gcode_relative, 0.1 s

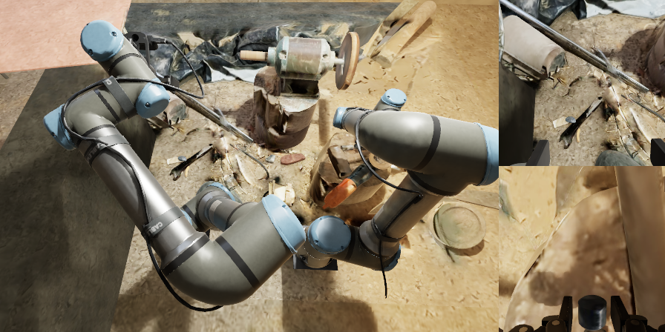R 452 -479 210, 0 0 -100, -99 -14 0, 36. L 379 296 597, 46 -3 -89, -3 -100 1, 88. Camera -197 4 1206, 47 1 -88, 3 -100 1

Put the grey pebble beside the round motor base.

T1 G91 G1 X0.2 Y0.0 Z2.9 A0.0 B0.0 C0.0 S42.3
T2 G91 G1 X0.0 Y0.0 Z0.0 A0.0 B0.0 C0.0 S87.6
